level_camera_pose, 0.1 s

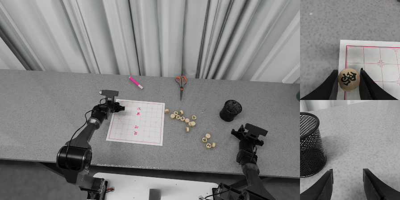R 501 826 387, 39 43 81, 90 0 -44, 38. L -199 849 545, 7 76 65, 99 0 -10, 25. Camera 905, 0 82 57, 100 0 0
R625707347539543581590500456038 L450712386507576565599500490025

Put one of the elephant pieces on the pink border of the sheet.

R625707347539543581590501456037 L450713386507576564599500489018
